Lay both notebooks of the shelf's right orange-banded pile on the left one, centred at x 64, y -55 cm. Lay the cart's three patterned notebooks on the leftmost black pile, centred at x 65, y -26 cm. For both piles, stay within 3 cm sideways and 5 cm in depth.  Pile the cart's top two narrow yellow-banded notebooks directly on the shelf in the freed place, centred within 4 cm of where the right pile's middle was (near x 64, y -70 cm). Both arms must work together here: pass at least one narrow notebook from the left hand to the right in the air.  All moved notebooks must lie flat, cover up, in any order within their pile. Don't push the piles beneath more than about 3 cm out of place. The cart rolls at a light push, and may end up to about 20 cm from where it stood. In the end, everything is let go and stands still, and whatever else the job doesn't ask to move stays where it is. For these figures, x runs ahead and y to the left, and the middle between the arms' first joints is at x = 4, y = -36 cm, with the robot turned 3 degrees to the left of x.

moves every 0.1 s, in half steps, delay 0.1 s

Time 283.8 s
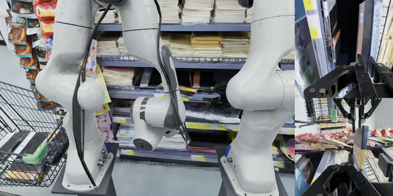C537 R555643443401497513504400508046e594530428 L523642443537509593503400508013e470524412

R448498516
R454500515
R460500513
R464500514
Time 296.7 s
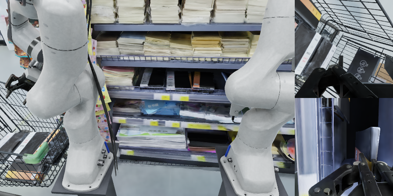C537 R607654480489517598503401517010e601524417 L346633424435564460446424465069e443510381

L470508517503504490500
L472508519503504490500
L474508517503504490500
L474508517503504490500
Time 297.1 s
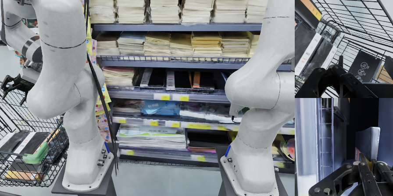C537 R607654481489517598502401517010e601524417 L343633424437566460445425463069e440510383

L478506518503504492500
L484506520503506492500
L489506521503506494500
L491504521503506494500
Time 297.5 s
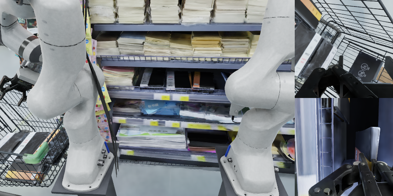C537 R607654481489517598502401517010e601524417 L341634423439568459444426462069e438510384

L492504519503506494500
L492502519503506494500
L494502515502506496500
L497502510
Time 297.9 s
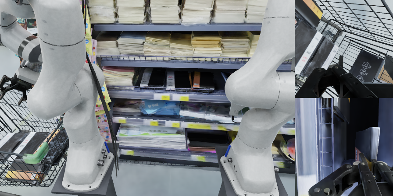C537 R607654481489517598502401517010e601524417 L340634425439568460443427463069e437510384

L499502506
hold
hold
hold
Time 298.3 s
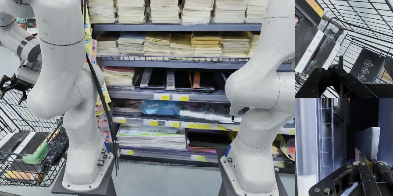C537 R607654481489517598502401517010e601524417 L339634426439570462441428463069e437510385

hold
R502508516496500502490
R506516535492500501490
R508520551488500503490
R509520563485502504490
R507518561487502505490
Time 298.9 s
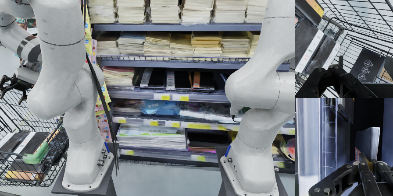C537 R607657484488521597501402521010e601524417 L339634426439570462441428463069e437510385

R503514557489504505490
R501514546489504505490
R499514540489504505490
R498514536491502505490
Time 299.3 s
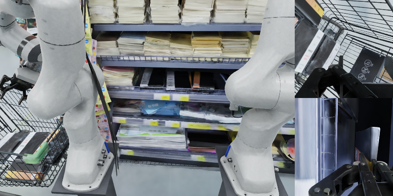C537 R609659492488526596501404527010e599523417 L339634426439570462441428463069e437510385

R496512532491504505490
R497510526493504505490
R495512524493504505490
R495512522493504505490
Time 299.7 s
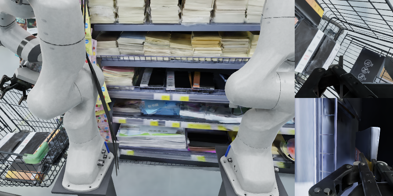C537 R609660495487530595502405530010e598523417 L339634426439570462441428463069e437510385

R495514524491504505490
R495514524491504505490
R494512519493502505490e495504507
R492510515495502505490e497504506
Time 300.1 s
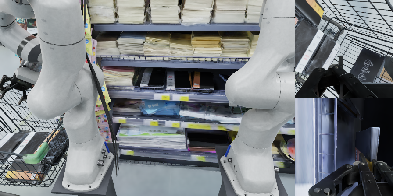C537 R610661498487533594502406533010e598523418 L339634426439570462441428463069e437510385

R493508509
R497506506500504504490
R500506504500504504490
R500506502500504504490
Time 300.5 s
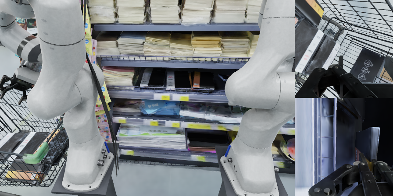C537 R609661499487534593502406534010e598523418 L339634426439570462441428463069e437510385

R500506502
R500506502
R500506502
R500506502
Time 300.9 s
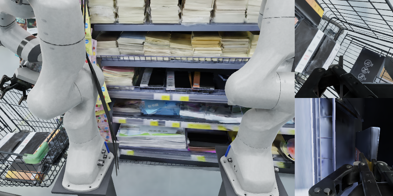C537 R609661499488534593504406534010e598524418 L339634426439570462441428463069e437510385

R500504502
hold
hold
hold
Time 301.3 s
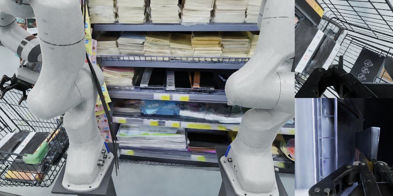C537 R609662499488534593505406535010e598524419 L339634426439570462441428463069e437510385

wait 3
R498498504
R499500510
R500500514
R500502516
R501502512
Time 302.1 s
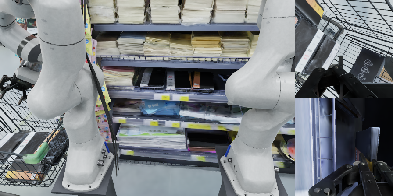C537 R609662500488533593505406534010e598524419 L339634426439570462441428463069e437510385

R499504508
R498504504
R498504502
R498504502
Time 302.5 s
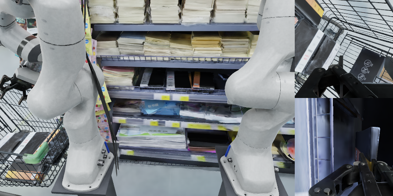C537 R610662501488533594505406534010e598525419 L339634426439570462441428463069e437510385

hold
R498500500496502496514
R498498498497502492506
R499498492493500489509
R500498486491498487500
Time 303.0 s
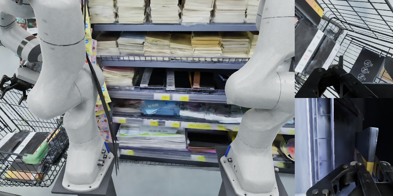C537 R609663502489534593505406535017e597525420 L339634426439569462441428463069e437510385

R504498480488496486506
R505496476486496486500
R505496474484496486500
R503494472482494486500
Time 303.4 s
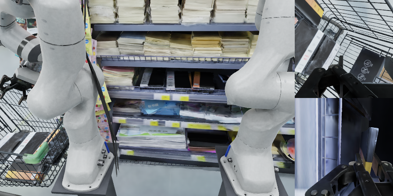C537 R609664500489539591502408540022e596524419 L339634426439569462441428463069e437510384

R503494472482494486500
R504492470481494488500
R506486466485494490505
R506480463487494492505
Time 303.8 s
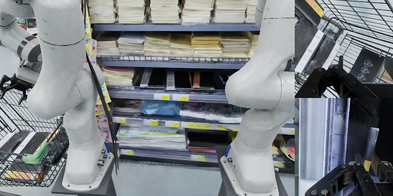C537 R610666497491549587498413549022e595521415 L339634426439569462441428463069e437510384

R506462448493494493510
R506446434496494496507
R509422404502496496517
R510404380508496499511
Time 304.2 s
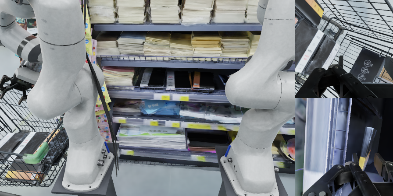C537 R610664494491553584496415553033e594519411 L339634426439569462441428463069e437510384

R508418396508498499510
R503436422508498501500
R496460451506498499500
R494478469
